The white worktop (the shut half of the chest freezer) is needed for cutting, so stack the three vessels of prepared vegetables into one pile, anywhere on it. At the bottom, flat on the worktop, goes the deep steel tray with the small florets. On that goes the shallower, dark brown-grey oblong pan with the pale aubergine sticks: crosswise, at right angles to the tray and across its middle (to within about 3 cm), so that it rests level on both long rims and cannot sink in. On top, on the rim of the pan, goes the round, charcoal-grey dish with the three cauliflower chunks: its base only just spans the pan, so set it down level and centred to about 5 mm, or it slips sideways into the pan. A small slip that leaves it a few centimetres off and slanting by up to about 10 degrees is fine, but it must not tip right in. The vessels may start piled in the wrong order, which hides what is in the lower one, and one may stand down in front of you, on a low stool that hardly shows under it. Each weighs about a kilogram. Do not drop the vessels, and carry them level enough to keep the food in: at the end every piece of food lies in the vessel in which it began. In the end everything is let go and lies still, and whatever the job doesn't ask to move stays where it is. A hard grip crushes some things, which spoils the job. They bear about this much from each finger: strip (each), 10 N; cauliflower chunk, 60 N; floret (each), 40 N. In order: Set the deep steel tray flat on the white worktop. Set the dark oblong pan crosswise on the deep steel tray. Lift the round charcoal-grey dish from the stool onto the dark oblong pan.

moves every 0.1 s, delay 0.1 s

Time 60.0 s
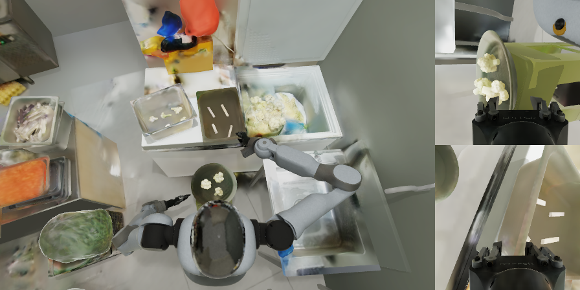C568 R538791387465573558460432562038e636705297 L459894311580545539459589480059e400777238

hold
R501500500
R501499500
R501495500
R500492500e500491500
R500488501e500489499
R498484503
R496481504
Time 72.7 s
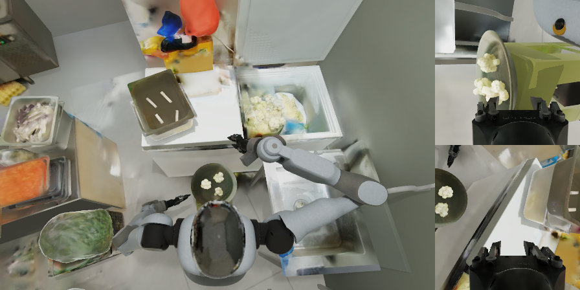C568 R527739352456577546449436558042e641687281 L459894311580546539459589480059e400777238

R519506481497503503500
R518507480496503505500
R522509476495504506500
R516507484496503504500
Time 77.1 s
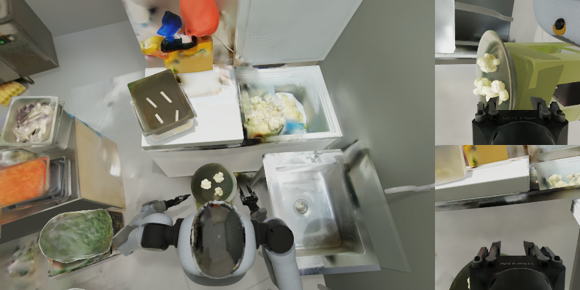C568 R546815316473544586596517522042e586742172 L459894311580546539459589480059e400777238

R497505500498503501500
R496504501499503501500e507503503
R497503500e513502504
R496501499
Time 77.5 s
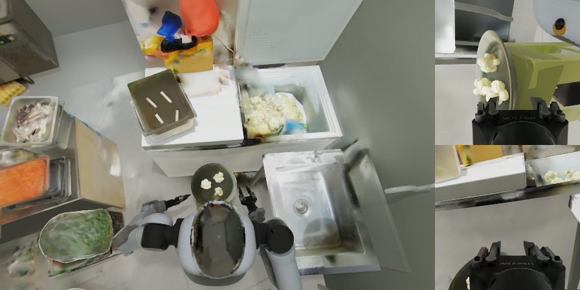C568 R545816316476545586597517518042e587743173 L459894311580546539459589480059e400777238

R498501499
hold
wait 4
R498503499499500502500e501502501
R495513496497500505500e501505502
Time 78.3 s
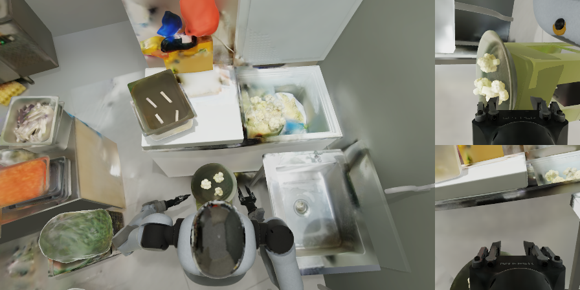C568 R544818316475546585596520518042e588744174 L459894311580546539459589480059e400777238

R489528492494500509500e500510505
R484541487491501513500e500515507
R480551483489502516500e500518509
R477557480487502518500e500521511
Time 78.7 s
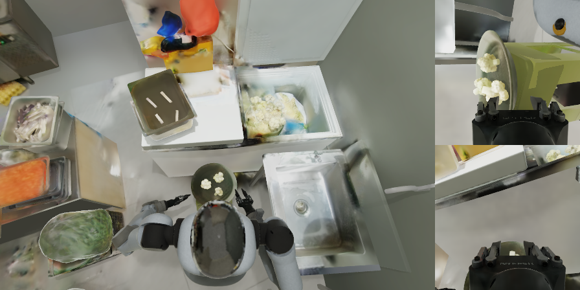C568 R538831311468550581591539513042e588749176 L459894311580546539459589480059e400777238

R476560478486503520500e499523513
R476561478486505521500e499525515
R477562477486506521500e499526517
R480560479486507521500e500526519
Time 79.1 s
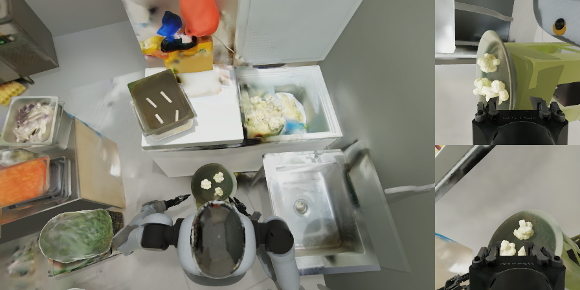C568 R528854303457553573575566496042e588758182 L459894311580546539459589480059e400777238

R485557481486508520500e500525520
R490553483487509518500e500524521
R495550485488510516500e499522521
R501546488489510514500e499521520
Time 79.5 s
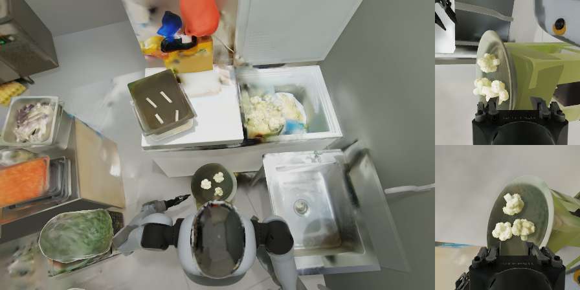C568 R524875296452554569551582472042e588767190 L459894311580546539459589480059e400777238

R505542491490509512500e499518519
R507536493492509509500e499516517
R507529495494508506500e500512514
R505521496496505505500e499509511
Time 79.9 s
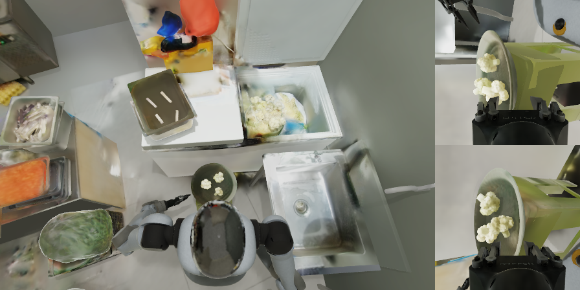C568 R528890294454555569534583457042e588774197 L459894311580546539459589480059e400777238

R504512498498503503500e499505506
R501505499e499502502
R498501499
hold
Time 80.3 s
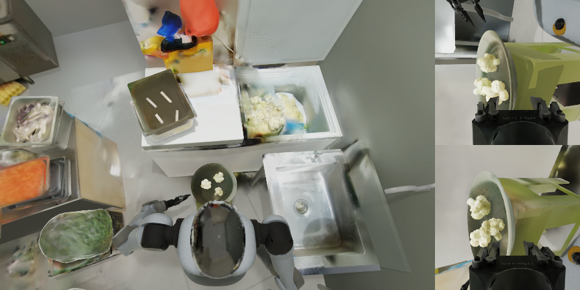C568 R529893294454555569531583454042e588775199 L459894311580546539459589480059e400777238

hold
R498499501
R498499501
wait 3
R499500501500500500484 L502501501500500500471
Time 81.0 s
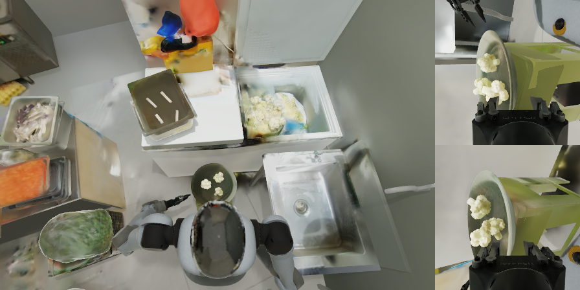C568 R529893294454555570531583454042e588776199 L459894311580546539459589480059e400777238

R499501503500500500484 L503502502500500500471
R497504506500500500489 L507503505500500500480
R496506507 L509504506500500500494
R494507508 L511505507
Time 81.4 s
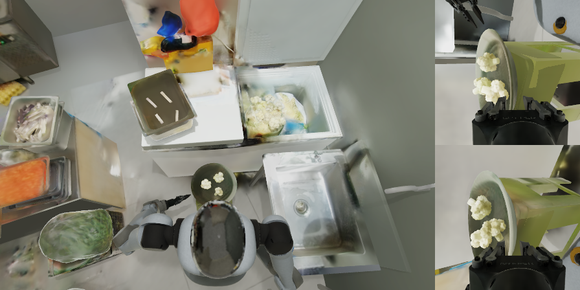C568 R527894297454555570531584454026e587778201 L461896313580545540459589480031e401778240

R494508508 L511506506
R494508509e502508512 L512506506
R494509508e503508513 L512507505
R495509508 L512507505
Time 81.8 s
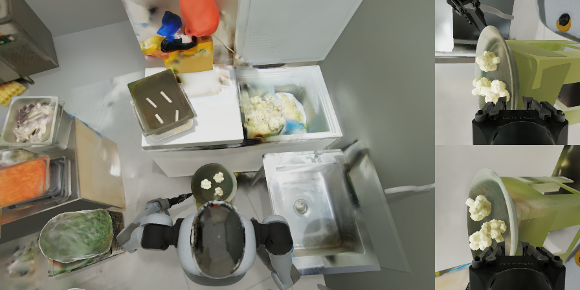C568 R525896300454555570530584454026e585780204 L465898316580545539460589480031e404780242

R495509508 L511507505
R494508508 L511507505
R494508508 L511508505
R494509508 L511508505
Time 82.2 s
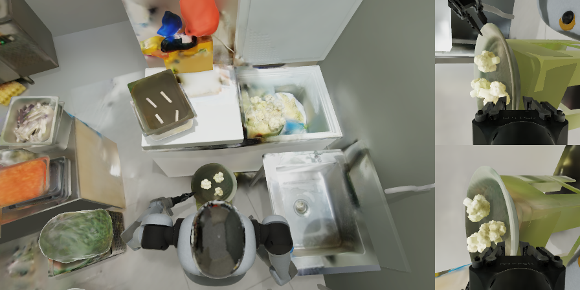C568 R523900304454555570530584454026e584783209 L470901318580545539460589480031e408783244

R494508508e502506513 L510506505
R496505505e505504511 L507504503
R498505503 L506504503
R498506504 L507505503
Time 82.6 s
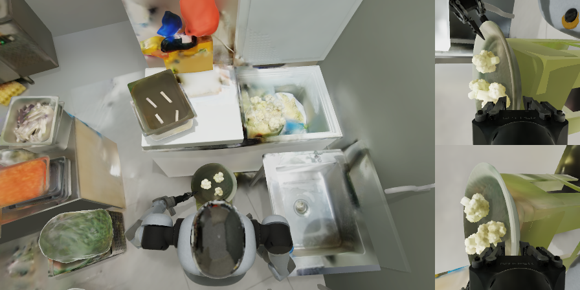C568 R521902306454555570531583454026e584785213 L473902319580545539459589479031e411785246

R497505505 L507504503
R497503503 L506504502
R498503502 L504504502
R499503501500499500473e506502507 L503503501500500500470
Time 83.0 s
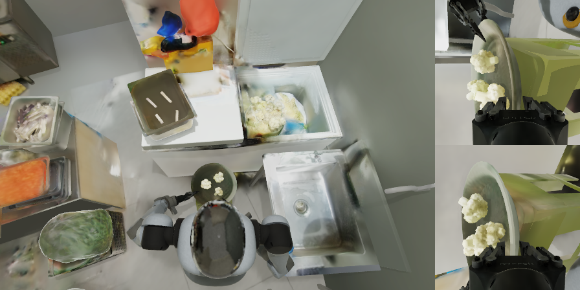C568 R520903308454555570531583454026e583786215 L475904321580546539459589479031e412786247

R499502500500499500473e508501507 L501502500500500500470
R499499501500499500484 L501500500500500500481
R499497503501500500486 L502498501500500499486
R499497503501500500486 L502498501500500499486
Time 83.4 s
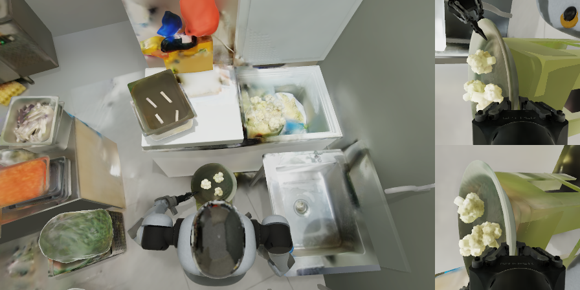C568 R520905307454556569531583453014e584787216 L475905320579547539458589479015e413786248

R500497503501500500486 L502497501501500499486
R500496502 L502496501
R500494501 L502494500
R499490501 L502490500
R499487501 L502486501
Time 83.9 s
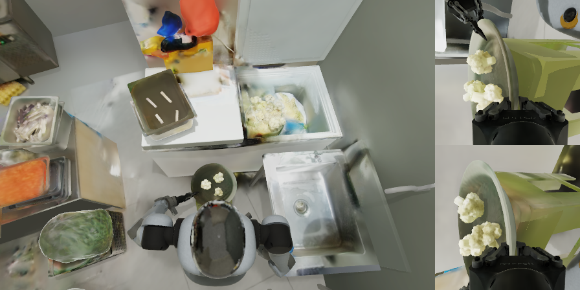C568 R520903306454557569532582453014e585786215 L475904319579547539458588479015e412785246

R500485501 L503485501
R500485501 L504484501
R500488502e510496498 L503487501
R499490503e509497501 L503489502
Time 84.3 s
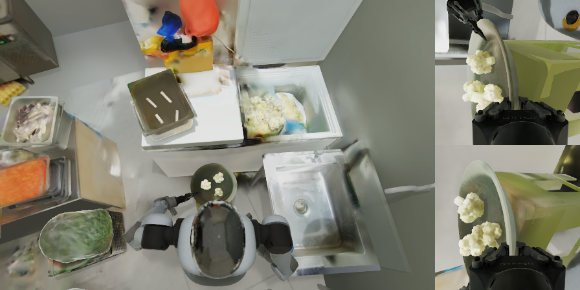C568 R520899305455557569532582453014e588784213 L475900318579547539458588479015e409783243

R499494503 L502493503
R499496504 L502495503
R499497503 L502496503
R499497503 L502496503
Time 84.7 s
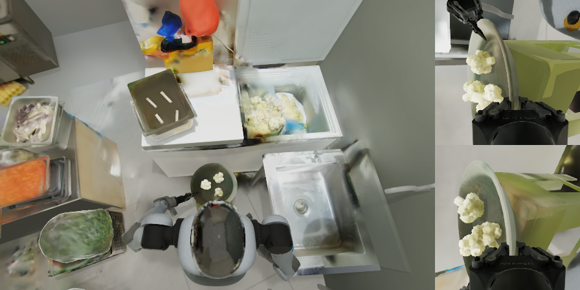C568 R520898306455556569532583454014e589783213 L475899319579546539458589480015e408783242

R499497503 L502496503
R499497503 L502496503
R499497503 L502496502
R499498502 L502497501
L502498500
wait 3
R501494498500501500490 L503494499
R502488496500502500490 L505488499499502500490
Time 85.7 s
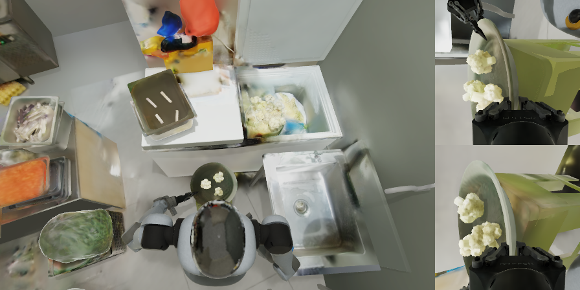C568 R520897306455556570531583454014e590783212 L475897319580546540459589480015e407782241

R503487494499503501490 L506487499499503500490
R503486495499503500490 L507486499500503500490
R503486495500502500490 L506487498500503501490
R501491496 L504492498
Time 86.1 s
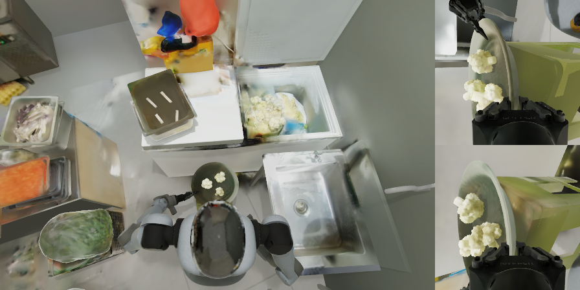C568 R522892304457556571529583452014e592780208 L477892319581546536458589481015e404780239

R501491497 L503493498
R502488497 L503490497
R502486497499501500490 L504487497
R501485497 L503487497e488490498
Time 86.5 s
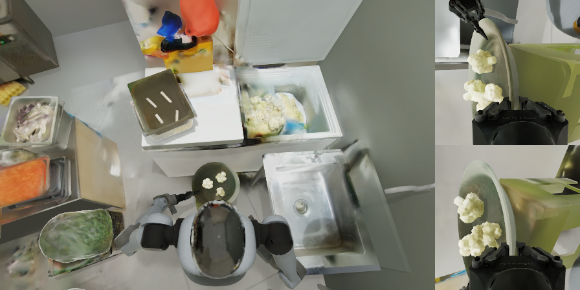C568 R523887303458556571529583452014e594777205 L478887319581546536458589481015e401777237

R501485497 L504487497499501500490e487490499
R502485497 L504487497
R502486496 L504487496
R502486497499500501490 L504487496
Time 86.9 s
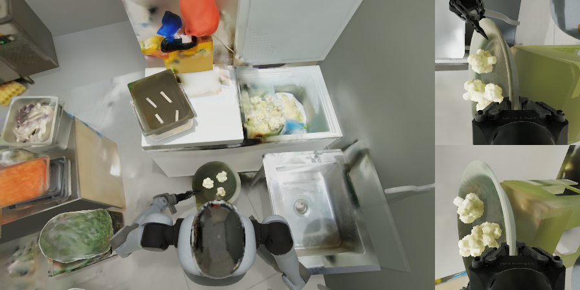C568 R524882303458556571528583452014e597774202 L479882318581546535458589481015e397774236

R502485497 L504487496
R502484498 L503486497499500501490
R501485498 L503486497e488489498
R502485498 L503486497e488489500
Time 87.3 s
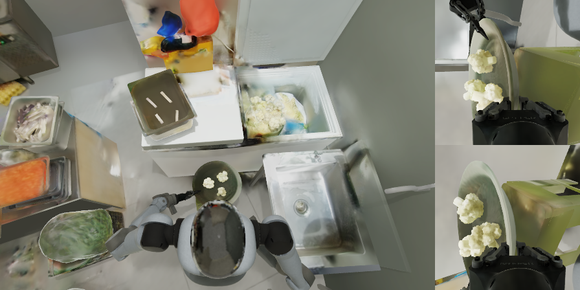C568 R525876302458556571527583451014e600770200 L480876317581547535458588480016e394770233

R502485498500499500490 L504487496
R502486497 L504488496
R502485498 L503487496
R502485499 L503486497
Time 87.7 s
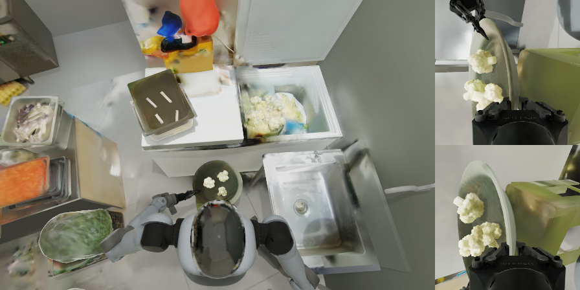C568 R526870301457556571528583451014e604767199 L481870317581547535457588480016e390767232

R502484499500499500490 L503486497
R502484499 L503486497500499501490
R502485499 L503486496
R502485499 L503486497
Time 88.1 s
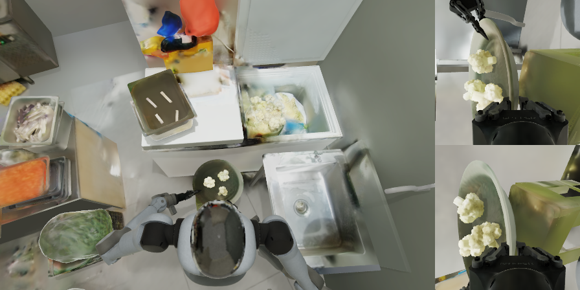C568 R526864301457556570528583451014e607763197 L482864316580548536457588479015e387763231

R502485499500499500490 L503487497
R502485499 L503487497
R502485499 L503487497500499500490
R502484499500499500490 L503486497
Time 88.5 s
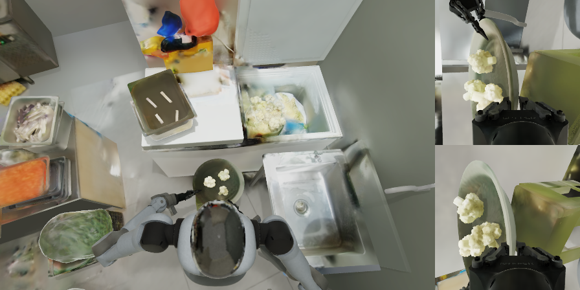C568 R527859301456556570528583451014e610760197 L482858315580547536457588479015e385759229

R502484500 L503486497
R501484500500499500490 L503485498
R501484500 L503486497
R502485499500498500490 L503486497500499501490
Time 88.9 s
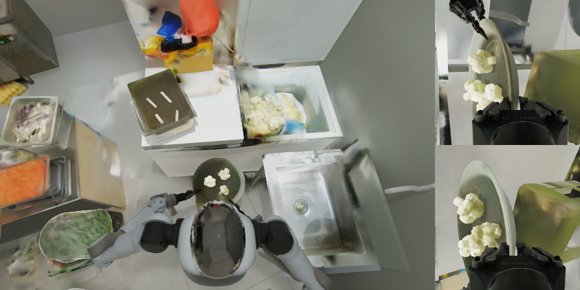C568 R528853301455556569529582451014e613756196 L483852315580547537458588479016e383756228

R502485499 L503486497
R501484500 L503486498
R501484500 L503486498
R502484500501499500490 L503486498501499500490
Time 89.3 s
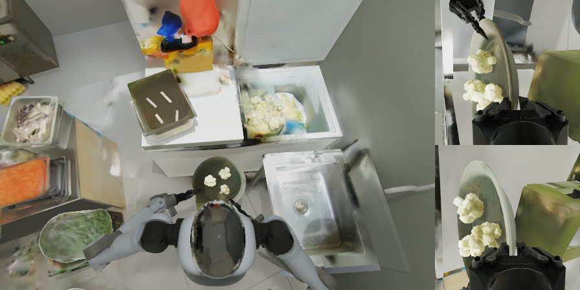C568 R529847301454556569529583452014e617752196 L484847314579548538458588478015e381752227

R502484500 L503486497
R501484500500499500490 L502486498e493488502
R501484501 L502486499
R501485501501498500490 L503486499500499501490
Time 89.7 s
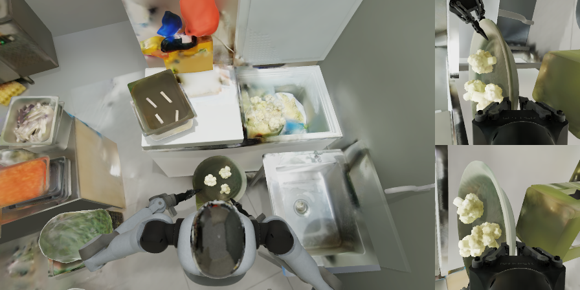C568 R530840301454556569530583453014e620748197 L485840314579547540458588478016e378747227

R501485501 L503486498
R501484501 L503485499
R501484502 L503485499501499500490
R501484502500498500490 L503486499
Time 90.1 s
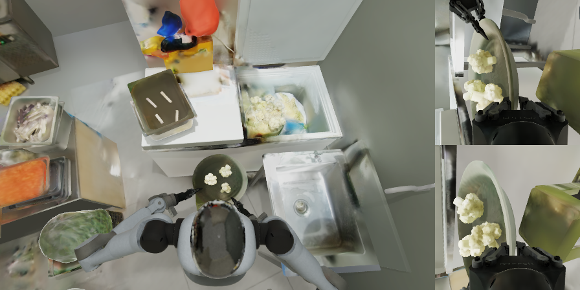C568 R531835302453556568530583454013e623745197 L485835314578547541458588478015e376744227

R501484501 L503486499
R501484501 L503485499
R501484502501499500490 L502486500500499501490
R501484503 L502486501
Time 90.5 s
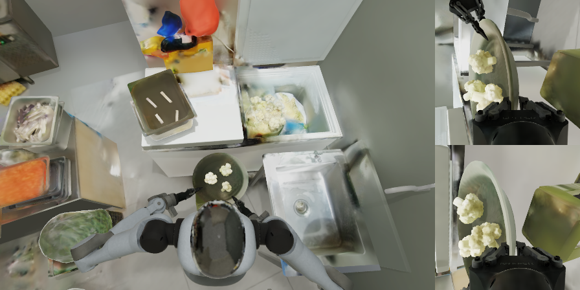C568 R532830303452555568531583454014e626741199 L486829314578547542459588478015e374740228

R501484504501498500490 L503485501501500500490
R501484504 L503485501501500500490
R501484504 L502486501501499501490
R501485503501498500490 L502486502
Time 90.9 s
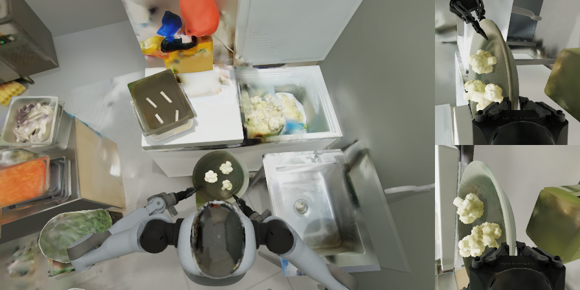C568 R532824304451555568532584455014e629738200 L486823315577546544459589478015e373736228

R501485503 L503486502
R500485505e504493501 L502486503501499500490
R500485506501499500490e503494501 L502487504
R501485506502498500490 L502487505
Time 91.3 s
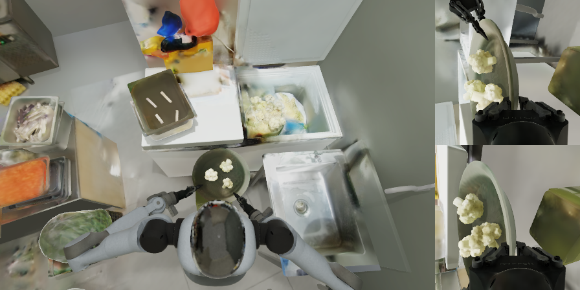C568 R533818307450554568532584457014e631734202 L487817317576546545460589478015e371733230

R501485506 L502486505501500501490
R501486507 L502486505
R501486507 L502487505502499501490
R501486506501498499490 L502487504
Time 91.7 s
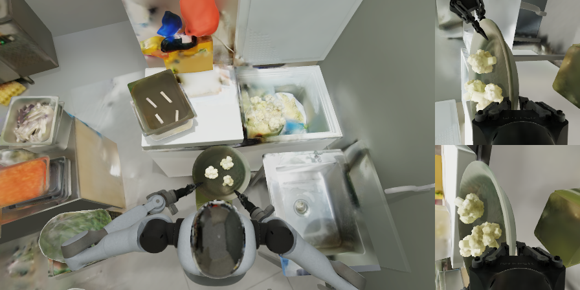C568 R534813309449553568532585458014e633733203 L488812319576545547460589479015e370731231

R500487507 L502488506
R500488509 L502489508
R501488510502499500490 L503489509502500501490
R501487511 L503488509
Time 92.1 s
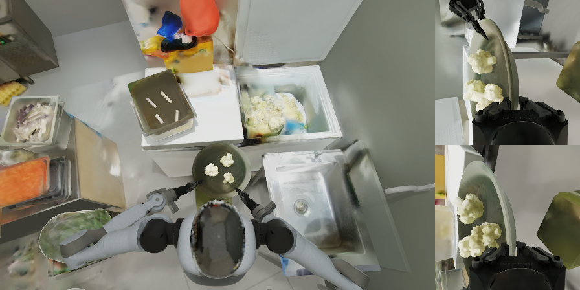C568 R535808313449552568533585459014e635731206 L488808322575545548460589479015e370729232

R501487511 L502488509
R500487511501498500490 L502488509501500500490
R501487511 L503488509
R501489511 L503490510501500501490
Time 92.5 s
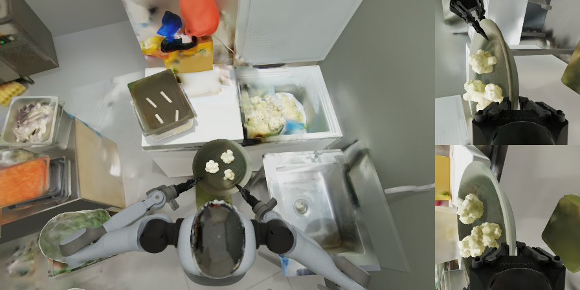C568 R535804317448552568533585460014e636731208 L489803326575545549460589480016e370730234

R501489512 L503490512
R500490513502499499490 L503491512
R500490513 L502492512
R501490512 L503492512
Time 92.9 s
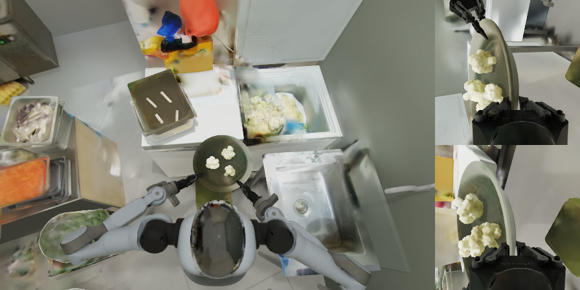C568 R536801322448551568533586461013e637732210 L489800331575545549460589480015e370732235

R501490512 L503492511
R501490512 L503492511501500500490
R501492512 L503494511
R501493512 L503495512
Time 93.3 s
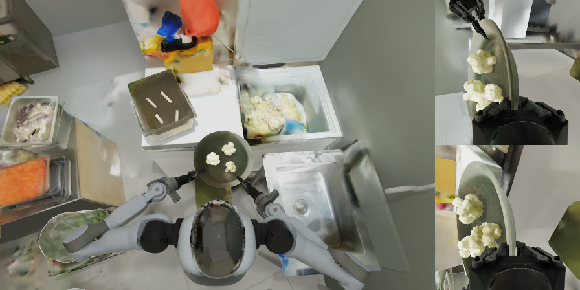C568 R537798327448551568534586461013e638734213 L490797336575544550460589481015e371735237

R501492513 L503495513
R501492513 L503495513
R501493512 L503495513
R501493512500500500490 L503495513499501500490
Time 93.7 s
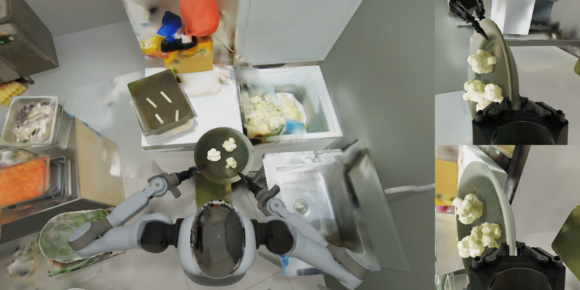C568 R538796333448552568533586461013e638737216 L492795342575544549460589481015e372741240

R501493512 L503495512
R501493512 L504495513
R501493512 L504496513499501500490
R501494512499500500490 L504496512
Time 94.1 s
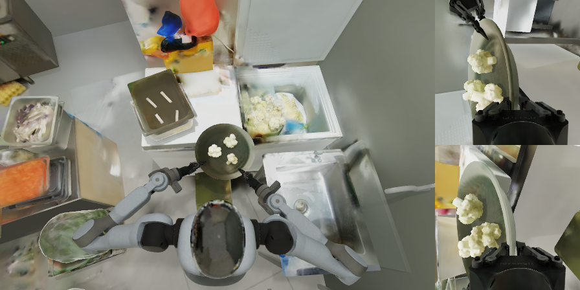C568 R539794338449552569533585460013e639739219 L493792347575545548459589480015e374746244

R501493512 L504496512
R502493512 L504496513499501500490
R501493511 L504496513
R501493511500500500490 L504496512
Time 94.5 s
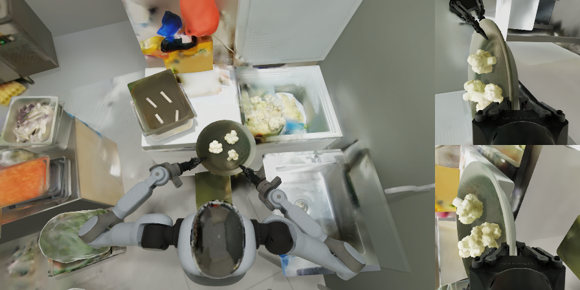C568 R540792342449552568533585459013e639741222 L494791352576545547459589480015e376750248

R501493511 L504495512499501500490
R501493511499500500490 L504495513
R501492511 L504494513499501500490
R501492511500500500490 L504494513498501500490
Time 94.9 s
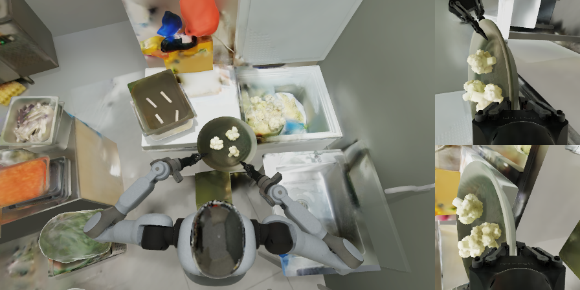C568 R541790347450554568532584457013e639744226 L495789357576546546459589480015e378754253

R501492510500501500490 L504494513
R502492511 L505495513499501500490
R502492511499501500490 L505495512
R501491510 L504493512499502499490
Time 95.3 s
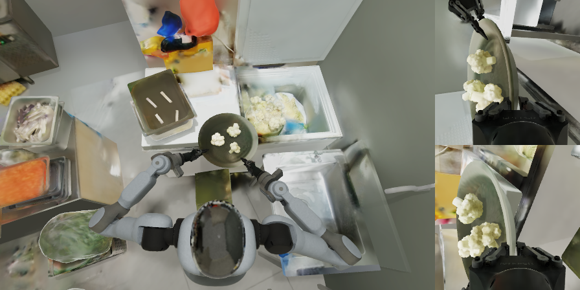C568 R543787351452555569532584456013e639746229 L496786362577547544458588479015e381757259

R501490510 L504492511
R501489510500501501490 L504491511499501500490
R502489509 L505491511498501500490
R502489510500501500490 L505491512
